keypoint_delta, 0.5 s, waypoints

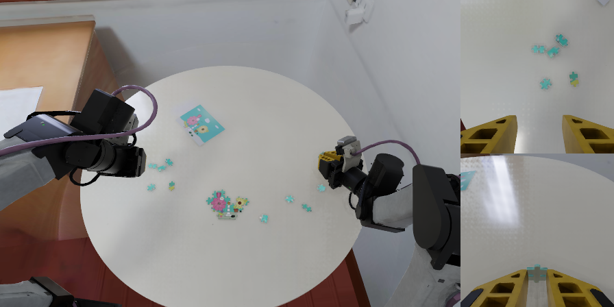R 263 660 442, -47 29 84, 88 4 48, 14. L -227 537 345, 2 89 46, 100 1 -7, 33. Camera 704, 0 82 57, 100 0 0

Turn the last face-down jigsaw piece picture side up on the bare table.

R519517461491479500481475499 L500500500505500499496500500
